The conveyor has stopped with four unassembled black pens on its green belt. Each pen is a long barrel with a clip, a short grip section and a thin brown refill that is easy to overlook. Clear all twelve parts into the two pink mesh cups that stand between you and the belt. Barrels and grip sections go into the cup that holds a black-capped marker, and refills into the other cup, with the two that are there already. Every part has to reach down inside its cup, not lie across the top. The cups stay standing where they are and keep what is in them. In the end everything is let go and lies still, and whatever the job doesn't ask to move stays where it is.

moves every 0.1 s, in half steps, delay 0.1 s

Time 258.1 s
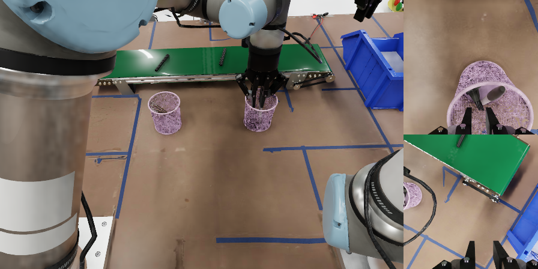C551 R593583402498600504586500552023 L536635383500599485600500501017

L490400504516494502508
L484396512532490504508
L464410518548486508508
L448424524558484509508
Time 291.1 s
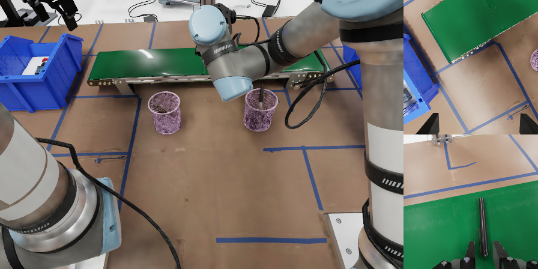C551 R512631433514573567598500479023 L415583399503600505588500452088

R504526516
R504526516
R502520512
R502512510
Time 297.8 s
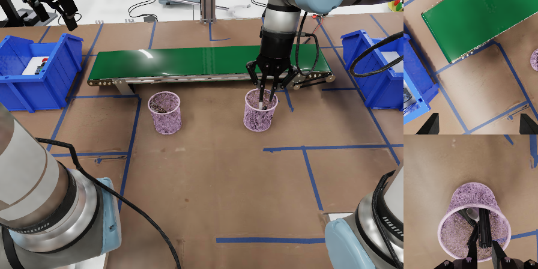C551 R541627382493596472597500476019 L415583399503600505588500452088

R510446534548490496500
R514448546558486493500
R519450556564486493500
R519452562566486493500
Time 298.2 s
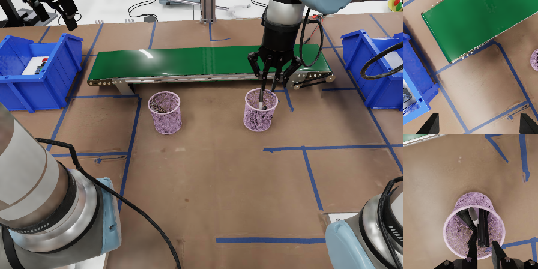C551 R542622386496599488598502480019 L415583399503600505588500452088

R519454564568484491500
R519454562568484491500
R519456560568484491500
R517456556568484491500
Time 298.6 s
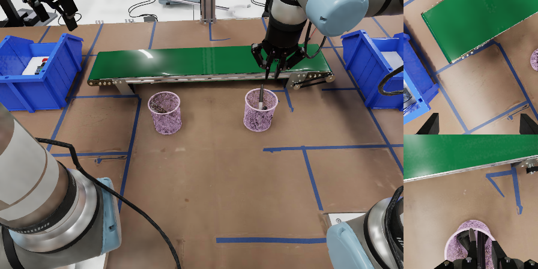C551 R544616394499598519599503488019 L415583399503600505588500452088

R512466542552488494500
R508474526536492496500
R504484514520496498500
R502490506510498500500
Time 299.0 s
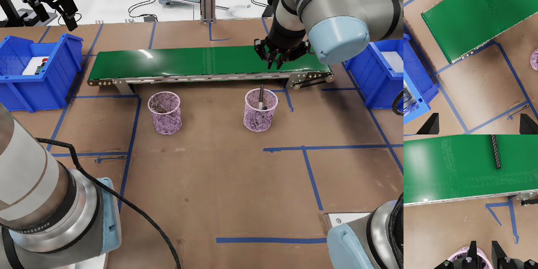C551 R546613399500593537600503493019 L415583399503600505588500452088

R500494502
R500496500
hold
hold
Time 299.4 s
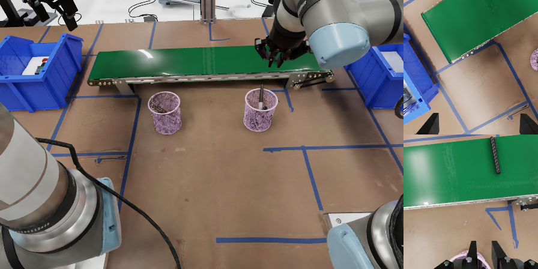C551 R546612399500592540600503493019 L415583399503600505588500452088

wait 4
R500504508502500500500
R502510528506498500500
R507520560512498500500
R513534592518496500500
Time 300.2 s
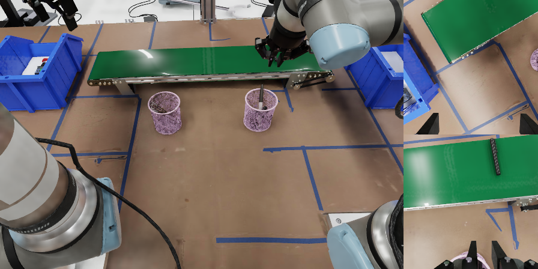C551 R546612400500591541600503494019 L415583399503600505588500452088

R521548620526494500500
R531558638532492500500
R539566646536492498500
R547570644538492496500
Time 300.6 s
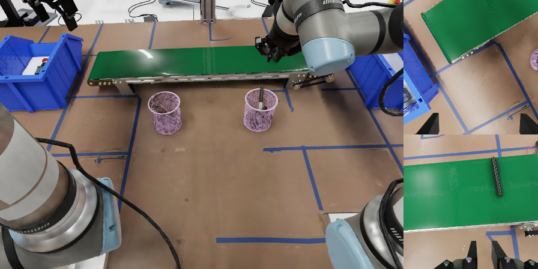C551 R549618416498586551600504497019 L415583399503600505588500452088

R551570632536492494500
R553566614534492494500
R547558590530494494500
R539544564522496494500
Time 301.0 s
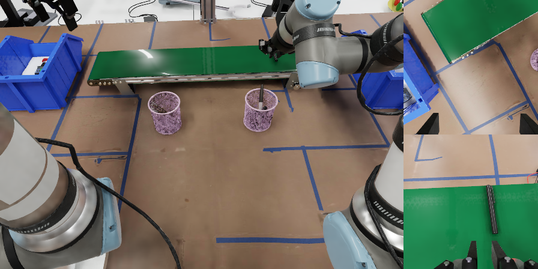C551 R555626431498577563600502500019 L415583399503600505588500452088

R524530540514498496500
R514518524508498498500
R508510512
R504504506
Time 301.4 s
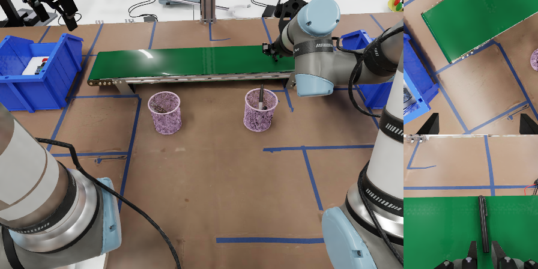C551 R558630435499574567600500501019 L415583399503600505588500452088

R502502504
hold
hold
hold
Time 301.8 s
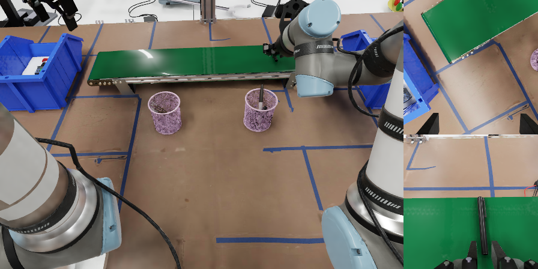C551 R558630436499573568600500502019 L415583399503600505588500452088

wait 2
R500510506
R502520512500496500500
R504526516
R504530518
R502530516
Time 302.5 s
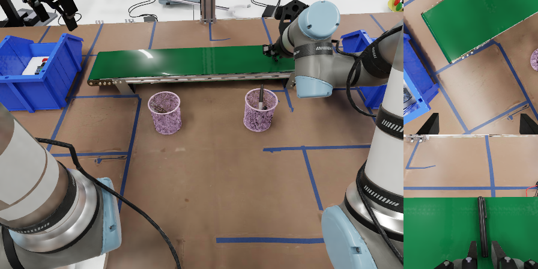C551 R558632438498573568600500503019 L415583399503600505588500452088

R502522512
R500514508
R500508504500498500481
R500504502500498500481
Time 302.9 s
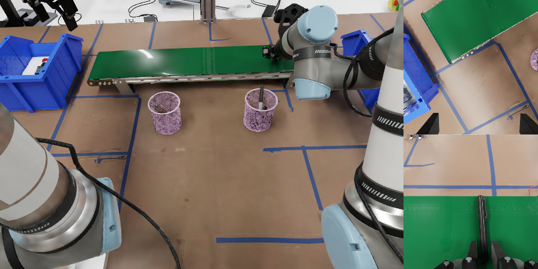C551 R558635439497573568600500504019 L415583399503600505588500452088

R500502500500498500481
hold
R500486498500500500490
R500472498500500500490
